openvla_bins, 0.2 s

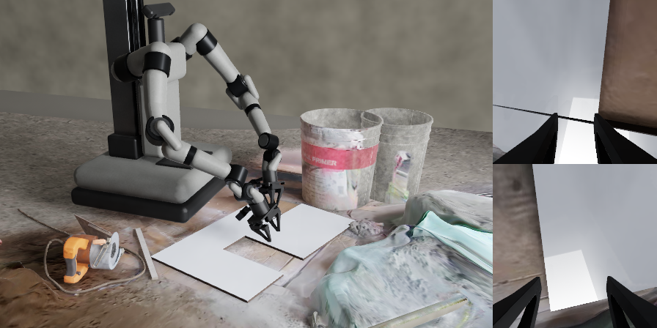R 90 236 1777, 43 85 30, 54 -51 67, 56. L 101 159 2009, 11 99 -3, 66 -4 75, 30. Camera 875, 0 -94 -34

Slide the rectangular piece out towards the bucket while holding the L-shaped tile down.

123 100 122 130 129 126 254 121 100 121 128 127 128 203
